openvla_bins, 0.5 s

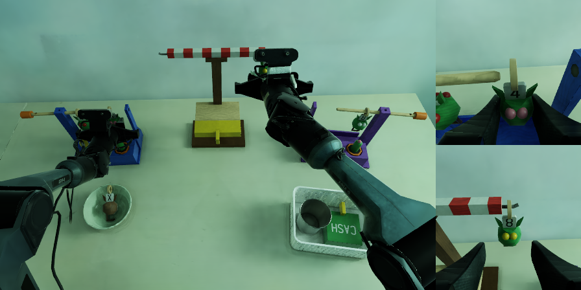R 119 -161 670, 0 -53 85, 100 -1 -1, 55. L -304 -67 841, -5 -53 85, 100 -1 6, 36. Camera 766, -2 -56 -83

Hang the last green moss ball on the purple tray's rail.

128 128 128 128 128 128 144 128 128 128 128 128 129 75
